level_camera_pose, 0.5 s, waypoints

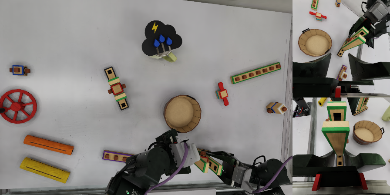R 323 625 -261, -93 28 23, 24 1 97, 31. L 203 563 -198, 91 40 10, 26 -36 -90, 61. Camera 702, 16 98 -6, 99 -16 0
R581656185407528523524501597031 L551641201591540510526464410061

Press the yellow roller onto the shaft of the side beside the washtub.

R581656185407529522523500597020 L549623210587534535549440437062
